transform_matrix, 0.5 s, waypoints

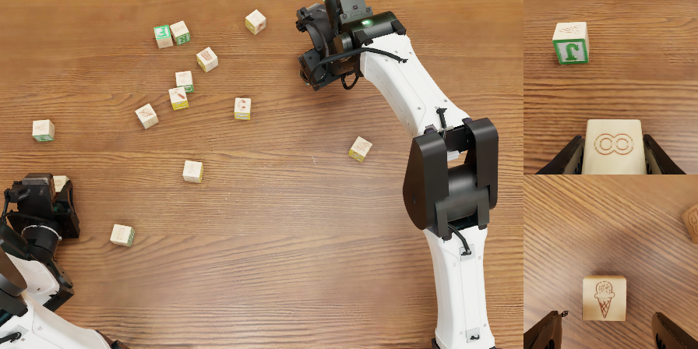R 545 -65 54, 36 24 -90, 55 -83 0, 55. L 317 404 20, 91 1 -40, 1 -100 -1, 29. Camera 33 48 892, 33 -1 -94, 0 -100 1
right matrix: 0.755 0.551 0.355 0.545 0.497 -0.834 0.237 -0.065 0.427 -0.002 -0.904 0.054; gripper: 0.055
left matrix: 0.405 0.011 0.914 0.317 -0.003 -1.000 0.013 0.404 0.915 -0.008 -0.404 0.020; gripper: 0.029

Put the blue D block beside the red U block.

right matrix: 0.754 0.553 0.355 0.556 0.497 -0.833 0.241 -0.056 0.430 -0.005 -0.903 0.026; gripper: 0.054
left matrix: 0.342 0.012 0.940 0.330 -0.074 -0.996 0.039 0.414 0.937 -0.083 -0.340 0.082; gripper: 0.000
